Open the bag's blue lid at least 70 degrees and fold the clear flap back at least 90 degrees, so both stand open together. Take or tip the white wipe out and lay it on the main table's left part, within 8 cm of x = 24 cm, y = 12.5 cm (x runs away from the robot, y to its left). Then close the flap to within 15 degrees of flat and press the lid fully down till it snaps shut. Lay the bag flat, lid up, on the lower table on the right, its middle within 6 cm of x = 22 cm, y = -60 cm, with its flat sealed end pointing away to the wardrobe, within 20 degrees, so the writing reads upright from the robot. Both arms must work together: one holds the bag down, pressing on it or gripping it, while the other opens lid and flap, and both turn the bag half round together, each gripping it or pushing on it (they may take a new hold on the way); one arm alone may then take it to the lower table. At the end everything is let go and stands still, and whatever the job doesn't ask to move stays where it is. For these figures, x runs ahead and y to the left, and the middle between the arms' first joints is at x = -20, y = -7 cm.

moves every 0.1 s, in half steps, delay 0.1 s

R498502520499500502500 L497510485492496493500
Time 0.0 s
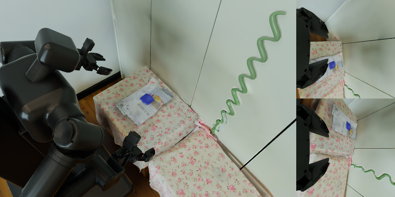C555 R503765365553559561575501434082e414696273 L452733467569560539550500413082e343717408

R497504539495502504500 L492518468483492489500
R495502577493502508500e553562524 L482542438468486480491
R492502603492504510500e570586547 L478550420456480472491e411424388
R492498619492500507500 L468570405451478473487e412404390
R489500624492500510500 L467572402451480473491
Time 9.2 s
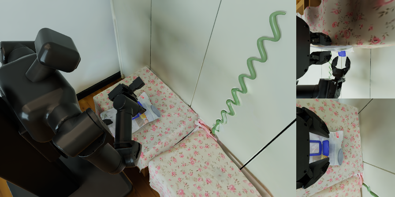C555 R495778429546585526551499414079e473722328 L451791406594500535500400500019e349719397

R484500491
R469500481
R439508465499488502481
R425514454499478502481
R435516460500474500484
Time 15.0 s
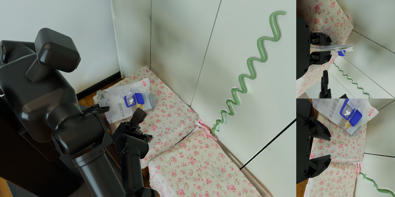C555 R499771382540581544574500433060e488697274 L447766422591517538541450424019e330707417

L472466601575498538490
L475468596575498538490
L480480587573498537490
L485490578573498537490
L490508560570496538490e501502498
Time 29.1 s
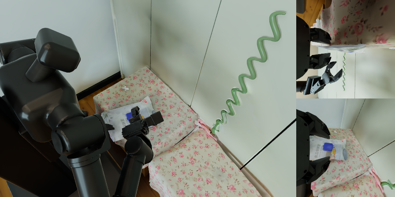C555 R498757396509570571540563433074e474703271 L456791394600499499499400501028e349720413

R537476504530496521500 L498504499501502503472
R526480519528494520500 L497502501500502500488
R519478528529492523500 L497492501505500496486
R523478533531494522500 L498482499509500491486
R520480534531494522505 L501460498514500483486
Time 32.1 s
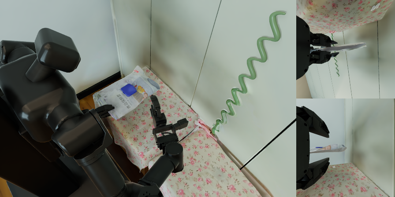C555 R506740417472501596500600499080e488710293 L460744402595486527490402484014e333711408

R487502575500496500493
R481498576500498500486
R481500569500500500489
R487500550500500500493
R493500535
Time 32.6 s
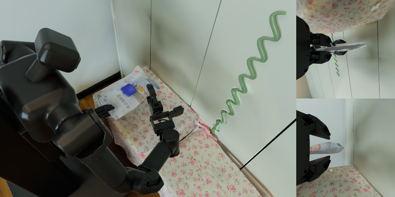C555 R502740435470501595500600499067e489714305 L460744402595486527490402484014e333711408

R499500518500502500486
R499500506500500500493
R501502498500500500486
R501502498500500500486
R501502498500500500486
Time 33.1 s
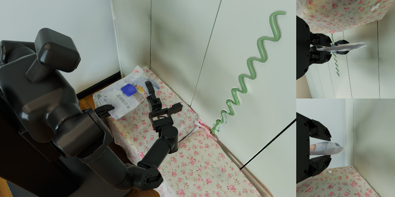C555 R501740438470500595500600499054e488715308 L460744402595486527490402484014e333711408

R501502498498500499486
R501502498498500499486
R500500500500500500493
R500500500500500500493
R509500484500506500493 L495500502496504503490
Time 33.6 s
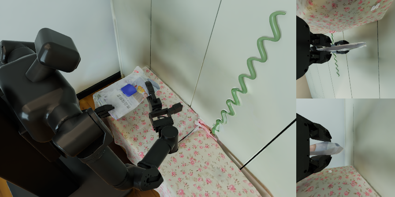C555 R501740438470501595500600499047e488715307 L460744402595486527490402484013e333711409

R517500468500510500490 L491500504493508505490
R525500454500514500490 L486502508492510507490
R527498446502516501490 L485502515492510507490
R527498437501518498490 L485506524492512507490
R527498433501520498490 L487506527491514509490
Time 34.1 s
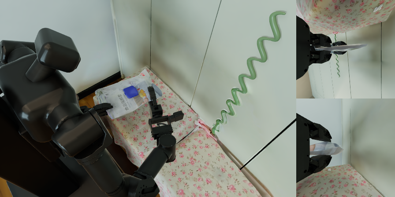C555 R505741428480501598500600499047e483715297 L457743403598491519492401491013e329707417

R526494428502524501490e443494433 L494504536493514508490
R523496424502526501490e435490431 L499504540493516508490
R518496421500526500490 L508506548493516508490
R513496418501526498490 L514506553495516509490
R506494419501528498490 L528504556499518506490
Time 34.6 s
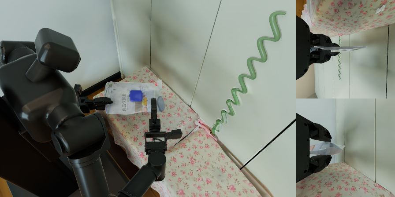C555 R510740407503500600500600500047e466711279 L458744412600499502499400501013e329699436

R500496420500528500490 L536504559501518503490
R492494427502528501490 L551502562502518501490
R485496432501530503490 L561504563502518501490
R477496442501528503490 L577502563504516500490e547522526
R471494448502528501490 L585500558504516500490e556532519
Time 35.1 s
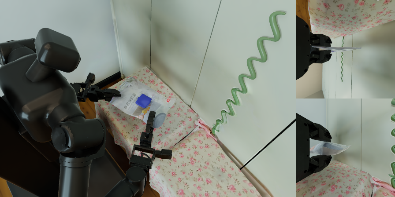C555 R510741391527501596501600499047e446704268 L469744422599500484500400501012e336698448

R469492460502528501490e397472501 L597496548501516498490
R466494470502526501490 L605496541501518498490
R468492480504526502490 L614496526502518501490
R471494486503526504490 L616496513502518501490
R474492497504524502490e454482509 L615496499500518500490
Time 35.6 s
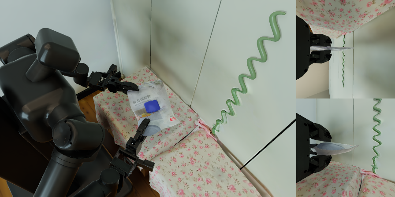C555 R503741380554501584500600499047e421698270 L496744430594500466500400500013e360707453

R479492505502524501490e470488509 L613496489498518499490
R479492514502522501490 L610496478500518500490e628518490
R484492516504522502490 L606496469500518500490e629508484
R494492519504520502490e484512525 L597496460498516499490
R497494521504518502490e499518518 L589498453500516500490
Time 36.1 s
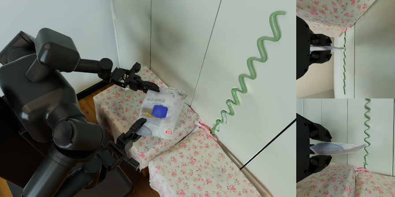C555 R501740381570501571500600499047e411697276 L521744427589500453500400500013e388711452

R497496526503514499490 L577500451500516500490
R503496524503514499490 L569500449499516502490
R507496520502512501490e506524522 L555502450501514503490
R508494518502512501490e521526511 L545500451501512503490
R502496517 L524502465499508502490
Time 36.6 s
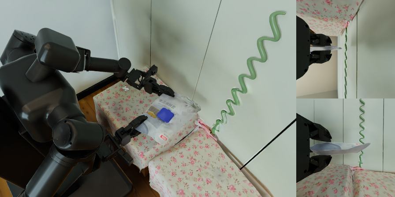C555 R503740384580501560500600499047e409700282 L539744419583499445499400500013e414705447

R497496514 L504502475
R499498506 L495504484
R500498504 L495504484
R500498504 L495504484
R500498504 L495504484
R502496505 L495504484
R502496505 L495504484
R503496504 L495504484
R503496504 L495502484
R503496504 L495502484
R503496504 L495502484
R503496504 L495502484
R503496504 L495502484499504502530
R503496504 L495502484499504502530
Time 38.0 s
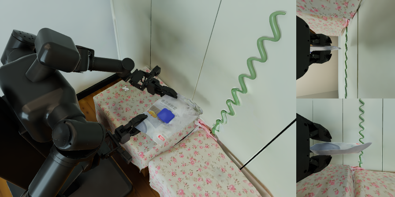C555 R503740385581501559500600499048e411702282 L541743416582500443500400500015e419703445

R501496503503498499460 L497502489500502500525
R500498500501500498460 L502504508500498500510
R501498498501500498460 L501502507
L503502504
L503498504
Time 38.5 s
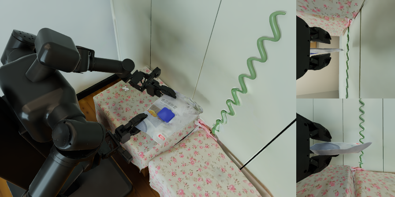C555 R503739386580500560500600500048e411702282 L540744414581500442500400500041e418703445

hold
R511502481 L481500515
R522504464 L460500528
R536512433 L423506558
R545522413e566480429 L400504575
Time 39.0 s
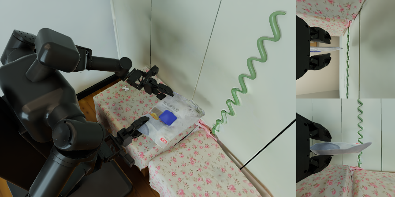C555 R506741380580500560500600501048e414701278 L535743418581499442499400500041e413704448

R542546402496504500490e568480434 L414506567
R529562409 L438502546
R523576408 L470496518
R524576406497502501490 L491500509
R525576404497504501490
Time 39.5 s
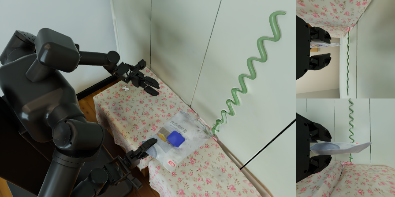C555 R515754357581500558499600501048e426698267 L519744430581500442500400500041e398705457

R524578406
R527578408496504500490
R530576407
R529576409497504501490
R529576409
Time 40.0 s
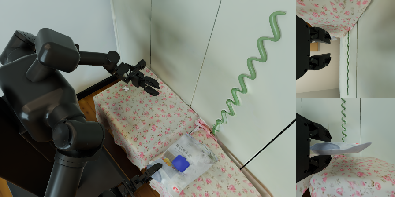C555 R521773333583501556499600500048e434700266 L519744429581500442500400500041e398705456

R530572421
R535570428497502501490
R528552449e534534530
R519538465
R511518479
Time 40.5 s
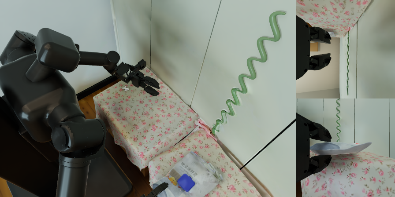C555 R527788317583501555499600500048e444707271 L519744430581500442500400500041e398705456

R507506492
hold
hold
R501514498
R501530498
R500532500
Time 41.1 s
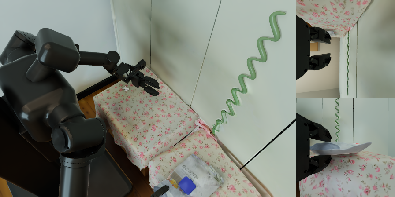C555 R528792315584501555499600499048e446710273 L519744430581500442500400500041e398705456

R500526500
R501518498
R500512500
R500506500500502500516
R500502500500502500516
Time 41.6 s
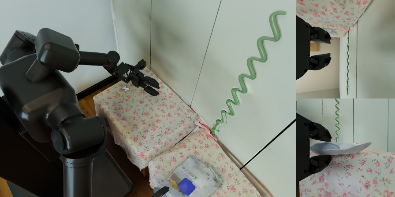C555 R529796315584502555499600499049e450713278 L519744430581500442500400500041e398705456

R500502500500500500514
R499502497500500500506
hold
hold
hold
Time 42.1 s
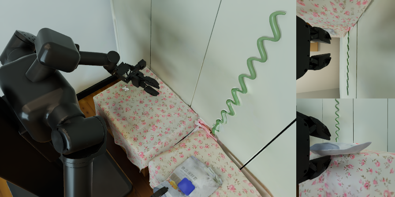C555 R529797315584501554499600499064e449714279 L519744430581500442500400500041e398705456

hold
R486500488
R474500477
R456500460
R446500452498500504500
R450502454
R455498457493504512477
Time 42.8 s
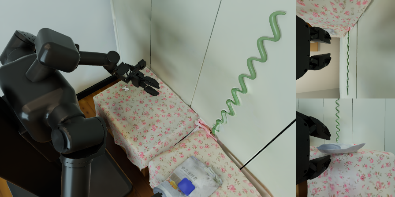C555 R520796307584502554498600499064e446711275 L519744430581500442500400500041e398705456

R454498455486506522477
R461490467484506525463
R479488484483506527473
R500486504489506521476e458448468
R511486513491504516486e468466483
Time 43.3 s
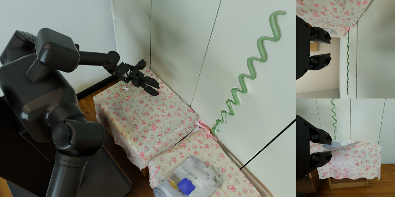C555 R511797300583528548476596486025e435698263 L519744430581500442500400500041e398705456

R535488519496504507492
R552490522499502502500
R563494527
R569492528
R571492529
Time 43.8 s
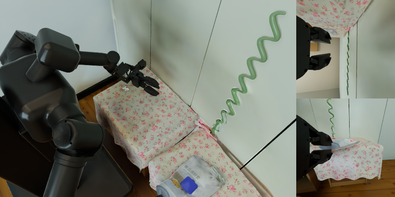C555 R521797304582535545469594483014e435696262 L519744430581500442500400500041e398705456

R564492526
R545492518
R536494513
R533498511
R533496511
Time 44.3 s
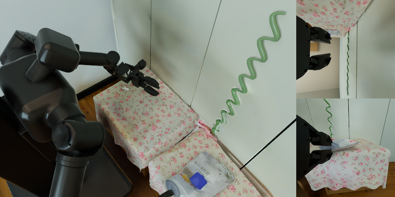C555 R533796310582535545469594484014e440699263 L519744430581500442500400500041e398705456

R527496508
R524496506
R516498504
R514498503
R514498503
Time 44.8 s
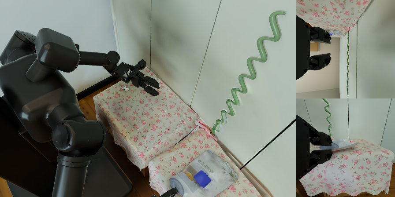C555 R538796312582534545470594484014e443701264 L519744430581500442500400500041e398705456

R518498505
R518498505
R513496505
R505498503
R504498502
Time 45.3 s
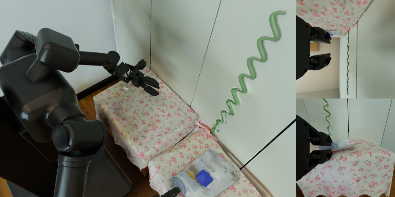C555 R540796312582534545470594484014e444701265 L519744430581500442500400500041e398705456

R504498502
R503498499
R503498499
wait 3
R489490496500500500525
R475482491500500500525
R448470478500500500540
R429462471500500500529
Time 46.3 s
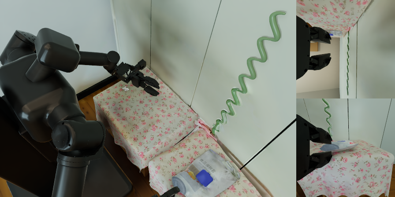C555 R538793311583533545470594484036e442699263 L519744430581500442500400500041e398705456

R439470474499500502518
R455478482499500502507
R479486493
R490498497
hold
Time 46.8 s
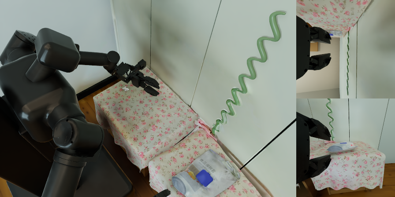C555 R527787307582534545470594484060e435691259 L519744430581500442500400500041e398705456

hold
hold
hold
hold
hold
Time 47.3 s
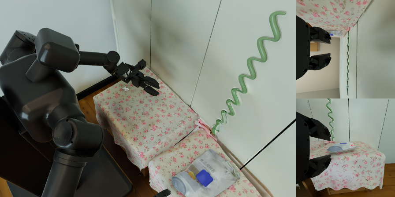C555 R527787307582534545470594484060e434691259 L519744430581500442500400500041e398705456

hold
hold
hold
hold
hold
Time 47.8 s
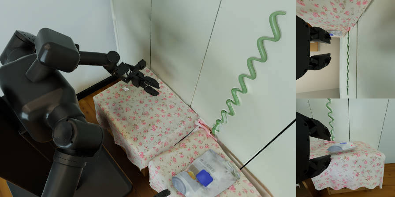C555 R527787307582534545470594484060e434691259 L519744430581500442500400500041e398705456

hold
hold
hold
hold
hold
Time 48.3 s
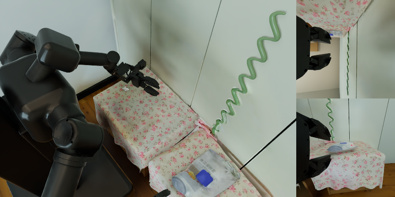C555 R527787307582534545470594484060e434691259 L519744430581500442500400500041e398705456

done
